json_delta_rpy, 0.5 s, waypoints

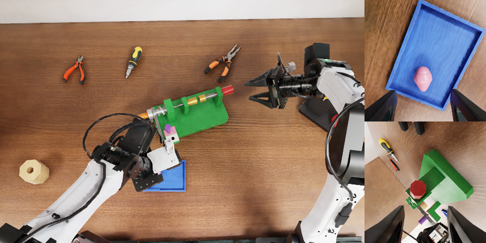R 430 -169 104, 18 82 -54, -62 -33 -71, 43. L 210 115 66, 10 -24 -97, -93 -38 0, 51. Camera 39 34 883, 36 0 -93, -2 -100 -1

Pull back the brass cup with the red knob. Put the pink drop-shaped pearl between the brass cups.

{"right": {"position": {"x": 2.5, "y": 22.0, "z": 0.0}, "rotation": {"roll": 8.3, "pitch": 4.0, "yaw": -1.0}, "grip": 0.46}, "left": {"position": {"x": 0.1, "y": -0.3, "z": -0.2}, "rotation": {"roll": 0.1, "pitch": 0.0, "yaw": 0.1}}}
